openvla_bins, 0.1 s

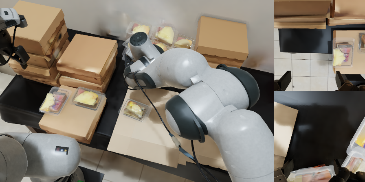R 65 -78 1171, 17 34 93, -8 -93 35, 83. L -455 -95 843, -2 58 81, 96 23 -14, 89. Camera 954, 0 -55 -83

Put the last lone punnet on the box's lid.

135 129 128 128 128 127 238 128 128 128 128 128 128 255
